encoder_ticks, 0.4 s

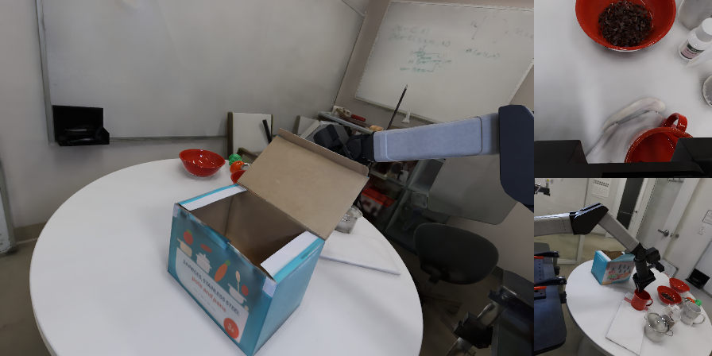R joints -12 161 133 -28 0 -1, 599 -126 81, 54 -11 -83, -18 -98 0, 29. Camera 321 420 419, 56 -72 -40, -70 -68 24
1913,3878,3559,1726,2043,2033,29

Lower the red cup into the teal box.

1911,3880,3562,1725,2036,2036,0
